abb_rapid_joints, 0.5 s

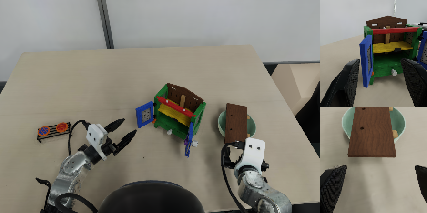R joints -11 -31 -22 -33 66 68 -42, 309 -265 87, 82 -24 -52, -27 -96 1, 80. L joints -21 33 -2 -10 -35 14 -31, 352 76 165, 69 -72 8, -72 -69 0, 49. Camera 19 2 671, 63 -3 -78, -2 -100 2
T_ROB_R: MoveAbsJ [-10.7,-31.5,-21.9,-33.2,65.8,67.8,-41.9], vmax, fine, tool0;
T_ROB_R: g_MoveTo 79.7;
T_ROB_L: MoveAbsJ [-21.4,32.8,-2.2,-9.6,-35.2,14.2,-31.1], vmax, fine, tool0;
T_ROB_L: g_MoveTo 48.9;

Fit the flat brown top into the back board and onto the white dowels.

T_ROB_R: MoveAbsJ [-12.0,-30.7,-18.7,-32.1,62.6,65.4,-40.8], vmax, fine, tool0;
T_ROB_R: g_MoveTo 80.8;
T_ROB_L: g_MoveTo 49.9;
